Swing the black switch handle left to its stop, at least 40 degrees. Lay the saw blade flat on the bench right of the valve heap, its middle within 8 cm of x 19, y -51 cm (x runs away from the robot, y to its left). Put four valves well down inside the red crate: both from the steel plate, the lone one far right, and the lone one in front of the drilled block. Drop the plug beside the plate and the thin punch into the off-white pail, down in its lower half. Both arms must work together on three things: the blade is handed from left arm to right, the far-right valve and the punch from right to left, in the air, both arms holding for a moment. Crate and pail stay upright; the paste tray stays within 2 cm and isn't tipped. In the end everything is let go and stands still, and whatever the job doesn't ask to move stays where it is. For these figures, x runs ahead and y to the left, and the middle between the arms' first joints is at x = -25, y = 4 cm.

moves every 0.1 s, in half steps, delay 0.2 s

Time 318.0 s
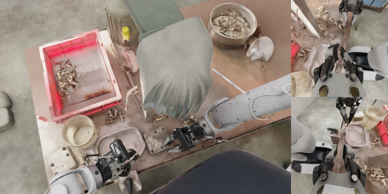C568 R521697279419540457454501589018e607601299 L487694275570554547559493420005e420663170

R517486514 L376488550472466529497
R504494508 L378488553472468527497
R499496502 L385494557472468527497
R499496502 L387504556472466527497
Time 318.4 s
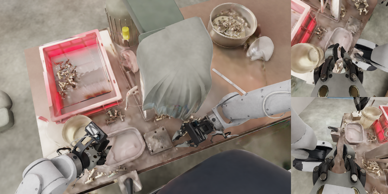C568 R526694282418540458455500589018e613599296 L462693284545576546578492438005e415657179

R497496501 L401524554473468525497
L409542553474468523497
L438556543477476518497
L459560535484484512497e504482552
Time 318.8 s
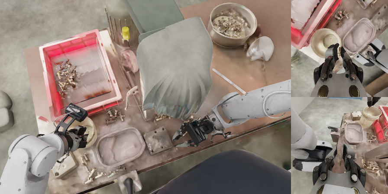C568 R526694282418540459455500589018e613599296 L440698294518591537592497460005e416655193

L479562527489490507497e501482536
L482560522494494506497
L496556518
L499552515
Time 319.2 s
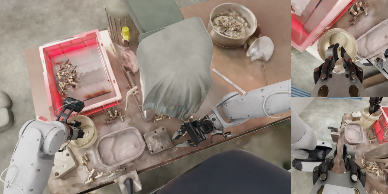C568 R526694282418539458455500589018e613599296 L434710301510595531595500468005e418655202

L501534504
L499514497e497494503
Le495490503
L494500500
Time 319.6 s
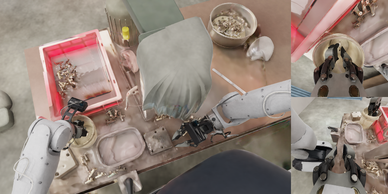C568 R526694282418539458455500589018e613599296 L435717303510595530595500468004e419656205

L496500501
L496500499
hold
hold
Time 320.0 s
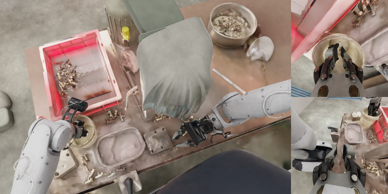C568 R526694282418539459455500589018e613599296 L434717303510595530595500468004e419655205

L498500499500500500515
L498500499500500500515
L500500500500500500511
hold
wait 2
